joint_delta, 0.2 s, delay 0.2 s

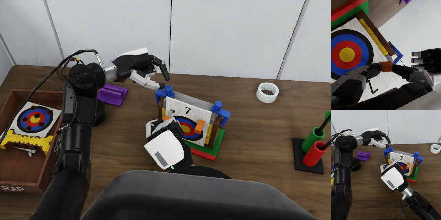R joints -13 -1 37 -1 -139 10 -14, 466 39 144, 97 4 -26, 13 78 61, 16, tips -5 125 180, -4 159 176, -14 122 115, -33 124 111, -52 128 109. L joints -44 7 16 29 27 11 -63, 558 41 211, -34 -86 -38, 93 -37 0, 16, tips 9 126 177, 7 160 174, 17 123 114, 36 124 110, 55 128 108. Camera -3 21 815, 61 2 -79, 4 -100 0

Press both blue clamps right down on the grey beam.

R500501500496499499503484t500500500i500500500m500500500r500500500 L499502500504500498500506t500500500i500499500m500500500
